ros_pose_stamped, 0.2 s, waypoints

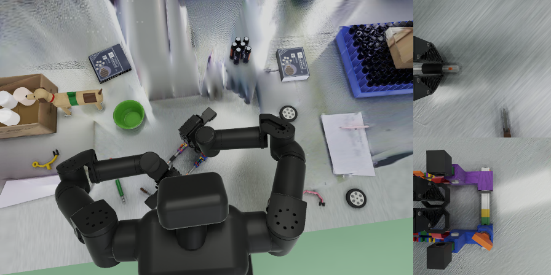R 364 1 60, 0 0 -100, -69 -72 1, 11. L 183 98 18, 0 -1 -100, 68 73 -1, 17. Camera 43 -41 1224, 30 -1 -96, -4 -100 -1
right_pose: {position: {x: 0.3643, y: 0.0005, z: 0.0596}, orientation: {x: 0.927, y: -0.375, z: -0.001, w: 0.002}}
right_gripper: {position: 0.0109}
left_pose: {position: {x: 0.1825, y: 0.0984, z: 0.0180}, orientation: {x: 0.367, y: 0.930, z: -0.006, w: 0.001}}
left_gripper: {position: 0.0169}

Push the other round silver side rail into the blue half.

right_pose: {position: {x: 0.3642, y: 0.0005, z: 0.0596}, orientation: {x: 0.927, y: -0.375, z: -0.001, w: 0.002}}
right_gripper: {position: 0.0000}
left_pose: {position: {x: 0.1983, y: 0.0837, z: 0.0190}, orientation: {x: 0.366, y: 0.930, z: -0.002, w: 0.000}}
left_gripper: {position: 0.0000}
